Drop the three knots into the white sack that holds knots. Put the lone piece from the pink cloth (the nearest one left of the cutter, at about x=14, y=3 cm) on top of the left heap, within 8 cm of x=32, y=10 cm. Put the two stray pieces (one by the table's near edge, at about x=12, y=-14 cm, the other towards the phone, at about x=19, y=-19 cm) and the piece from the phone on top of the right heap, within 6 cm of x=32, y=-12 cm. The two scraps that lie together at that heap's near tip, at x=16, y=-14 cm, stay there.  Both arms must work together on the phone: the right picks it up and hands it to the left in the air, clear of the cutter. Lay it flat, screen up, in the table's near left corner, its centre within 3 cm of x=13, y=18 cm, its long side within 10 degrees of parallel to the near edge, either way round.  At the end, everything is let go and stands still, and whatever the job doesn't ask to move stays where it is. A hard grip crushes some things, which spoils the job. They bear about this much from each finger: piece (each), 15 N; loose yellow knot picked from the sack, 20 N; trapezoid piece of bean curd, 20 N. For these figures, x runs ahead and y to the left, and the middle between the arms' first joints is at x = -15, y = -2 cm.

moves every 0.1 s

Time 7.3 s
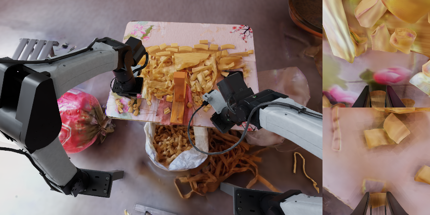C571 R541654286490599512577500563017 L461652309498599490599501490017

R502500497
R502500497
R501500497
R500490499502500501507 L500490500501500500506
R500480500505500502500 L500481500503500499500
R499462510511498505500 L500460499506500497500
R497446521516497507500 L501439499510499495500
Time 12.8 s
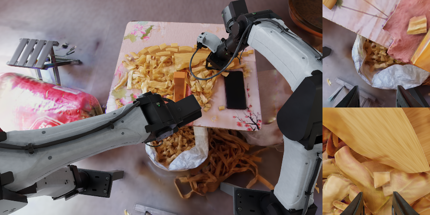C571 R536644340473595517556501583030 L487639276492598518594501535038

R528469494512487507500 L470496528511500495500
R528480492511484507500 L470498528511500496500
R526490489509482507500 L469499528511500496500
R527496487508482507500 L470498530512501496500
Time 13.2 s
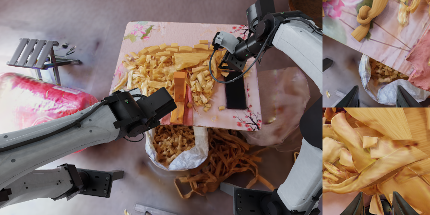C571 R548641337465592519545498589030 L473639283493596527592496538038

R526494486508481507500 L469498530512501496500
R525491487509481507500 L470497530512502496500
R518487489509483507500 L472497529512502497500
R510485490508486506500 L477496527511503497500
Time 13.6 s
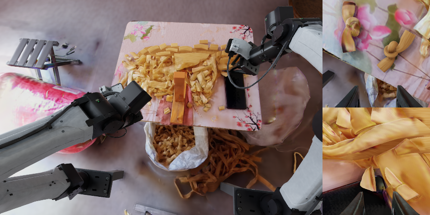C571 R558643335459589518532496595030 L460640289494594534592491539038

R504485490506489505500 L482496524510503498500
R501486490504491505500 L486496522509503498500
R501487490503494504500 L490496519508503498500
R501487490502496504500 L494495516507503498500
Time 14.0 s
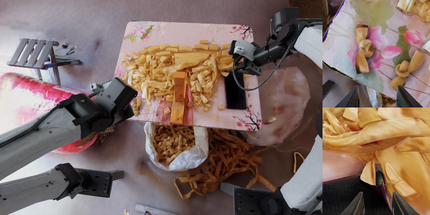C571 R559643335455588518525493597030 L454641293495592539592489538038

R500488491502497503500 L496495514506502498500
R498488491501498503500 L497495513506502498500
R498488492501499503500 L496496513505501498500
R498487492501499503500 L495496512505501498500
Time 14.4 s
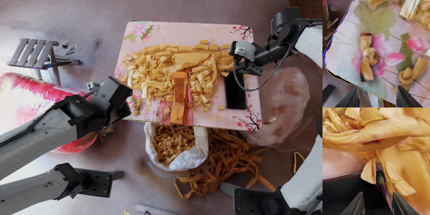C571 R559643334455588517523493597030 L452641295495591542592488537038

R498487492501500503500 L495495513505501498500
R499488494 L496496512505501497500
R499491497 L499495511505501497500
R500496499 L502496509504502497500
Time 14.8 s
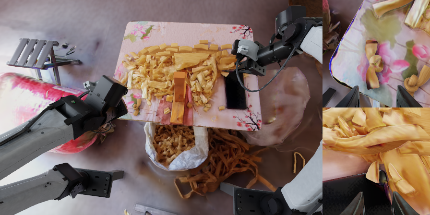C571 R559639333453586519523492597030 L449641296495590543592488537038

R500502499 L504495508504502497500
R500504499 L504495508503501497500
R500503499 L504495507503501497500
R500503500 L504496507503501497500
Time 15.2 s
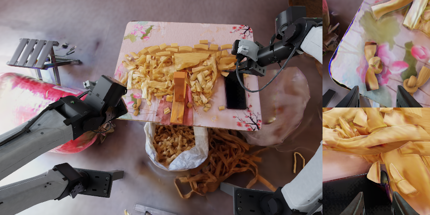C571 R559639332452586518523492597030 L449640297495589544592487536038

R500502500 L504496506502501498500
L504497504
L503498502
L502498502
